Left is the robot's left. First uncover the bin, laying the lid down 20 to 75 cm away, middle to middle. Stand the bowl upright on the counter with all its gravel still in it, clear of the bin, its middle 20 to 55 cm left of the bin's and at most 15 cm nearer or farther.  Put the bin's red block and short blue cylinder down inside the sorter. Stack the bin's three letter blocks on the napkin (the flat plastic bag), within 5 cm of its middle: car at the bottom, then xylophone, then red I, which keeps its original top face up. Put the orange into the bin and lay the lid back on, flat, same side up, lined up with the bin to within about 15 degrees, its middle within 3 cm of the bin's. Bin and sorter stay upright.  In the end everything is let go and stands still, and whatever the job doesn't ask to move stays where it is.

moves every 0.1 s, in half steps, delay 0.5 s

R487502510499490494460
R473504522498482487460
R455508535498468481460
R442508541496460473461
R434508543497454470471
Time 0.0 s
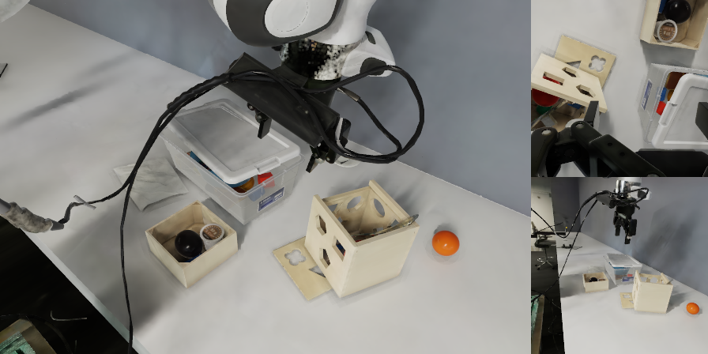C540 R506592371485596522422475558087e413519294

R432506539496454469481
R433506536498452468491
R435508535498452468500
R435510535498452468500
R435510535498452468500
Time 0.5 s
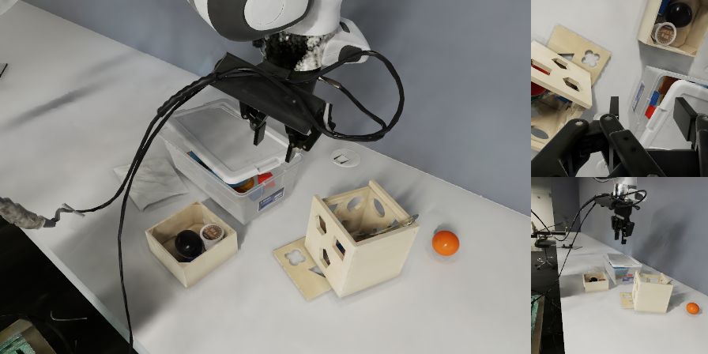C540 R499594378490598518412483545044e411519293

R438510536498452468500
R438510536499452470500
R440510537499450470500
R441510539497450470500
R443510538496450469500
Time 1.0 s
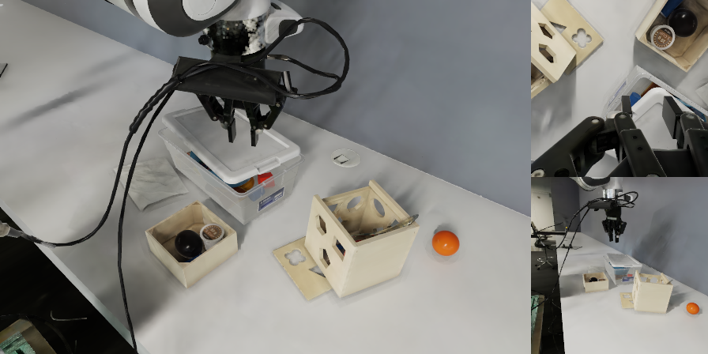C540 R486596388503599514402501518034e405520289

R442512541496452469500
R443512543498452468500
R445514544499452470500
R447516543499450470500
R452516543497452470500
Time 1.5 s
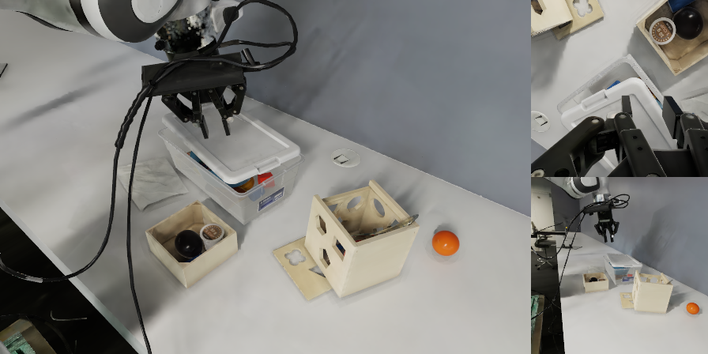C540 R475599397516598514402517489034e402520287

R467510529498464477500
R477514526498470481500
R486516527499474485500
R491520527499476485500
R493518523499480489500
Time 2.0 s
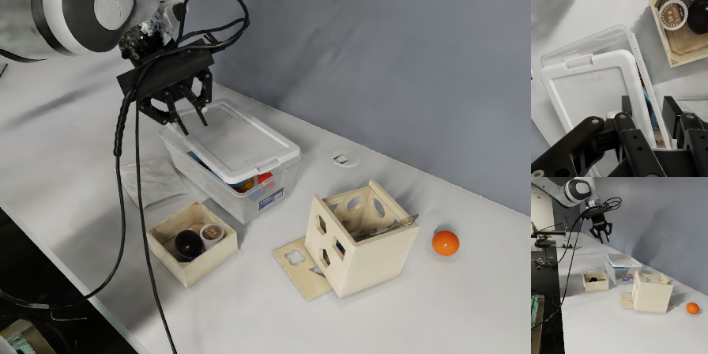C540 R463603408529594518415534460034e400520286

R495518522498486492500
R499516521500490496500
R502514519500494496500
R502514519501494497500
R502514519
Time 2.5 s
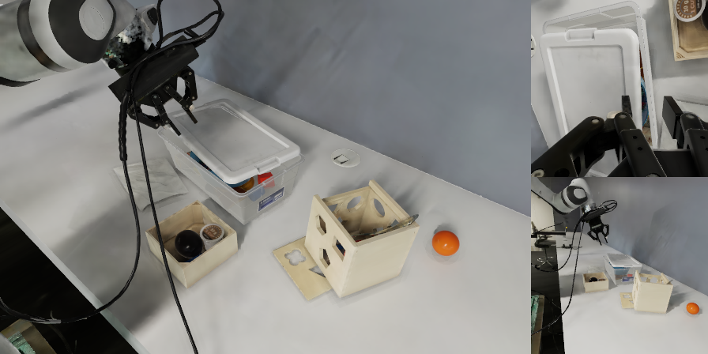C540 R460605412534592522424540450034e400520287

R503512521
R504508518
R504504513
R505498511
R506496508
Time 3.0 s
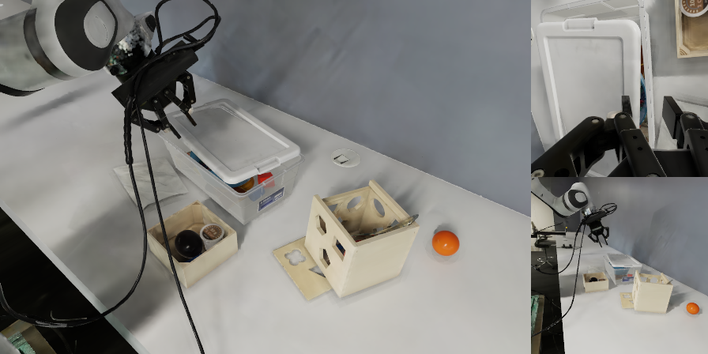C540 R459609414534591522425540447034e401520290

R506494508
R506494508
R505496506
R505496506
R503498505
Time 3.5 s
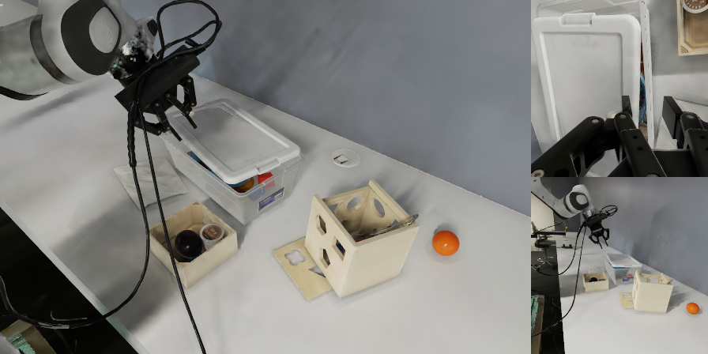C540 R459610415533592522426540446034e402520292

R502500504
hold
hold
hold
hold
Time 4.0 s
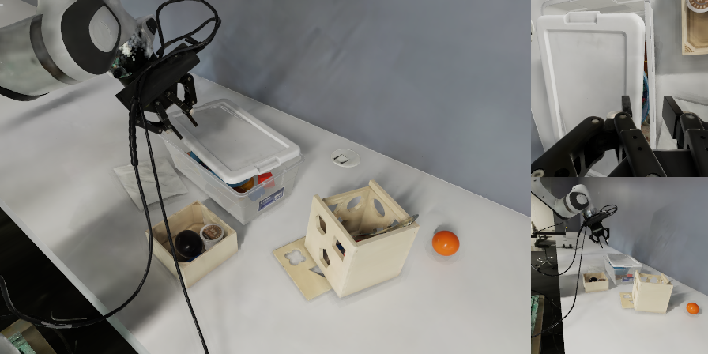C540 R459610416535591523427542446034e402520292

hold
R493514523
R485530547
R486530544
R483542557
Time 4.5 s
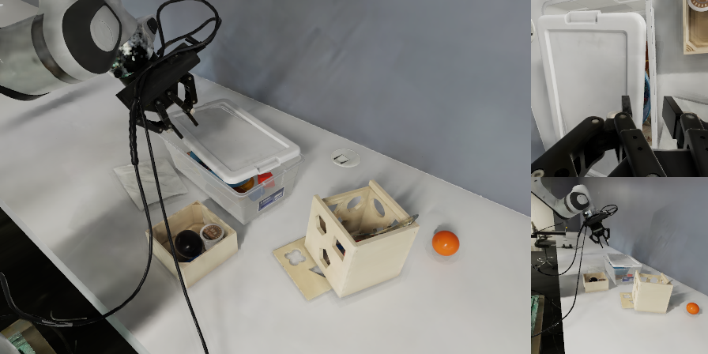C540 R459610416535591523427542446034e402519293

R482546564
R484542563
R485552567
R492558566497500499500
R497550555
R505554544
